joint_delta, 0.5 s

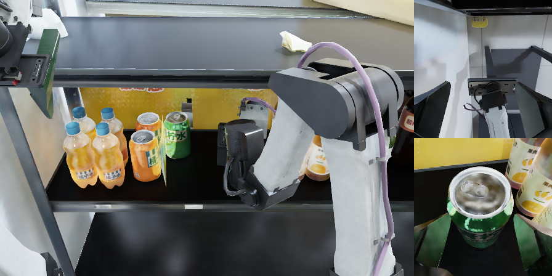R joints 31 112 34 64 41 8, 416 -105 61, 97 -18 -18, -18 -98 2, 85. L joints 16 71 99 -93 8 16, 190 272 308, 44 -2 -90, -2 -100 1, 87. Camera -246 -4 566, 81 0 -58, 0 -100 0

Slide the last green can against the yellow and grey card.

R500500502503496498497
